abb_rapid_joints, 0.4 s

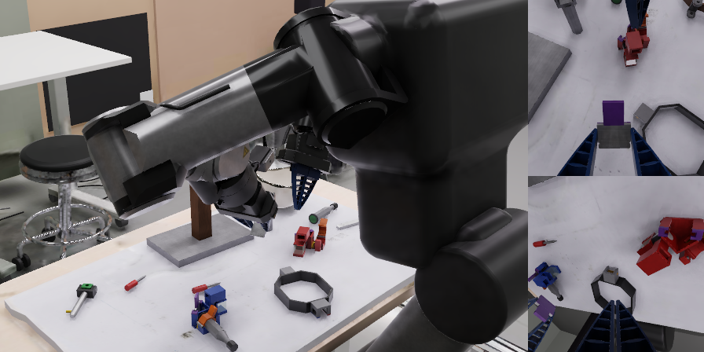R joints -48 -49 45 -76 -95 78 -48, 347 -128 123, -21 51 -83, -35 -84 -42, 2. L joints -48 55 -68 -116 -126 -38 -92, 327 12 129, 22 -60 -77, -94 -34 0, 29. Camera -554 884 768, 65 -65 -40, -71 -70 0
T_ROB_R: MoveAbsJ [-48.1,-49.2,44.8,-76.1,-94.6,78.2,-48.0], vmax, fine, tool0;
T_ROB_R: g_MoveTo 1.6;
T_ROB_L: MoveAbsJ [-48.4,54.9,-68.3,-115.6,-125.5,-38.0,-92.5], vmax, fine, tool0;
T_ROB_L: g_MoveTo 29.1;

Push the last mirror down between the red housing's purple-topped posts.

T_ROB_R: MoveAbsJ [-48.8,-45.5,42.8,-73.2,-100.9,78.2,-69.9], vmax, fine, tool0;
T_ROB_R: g_MoveTo 1.4;
T_ROB_L: g_MoveTo 0.0;
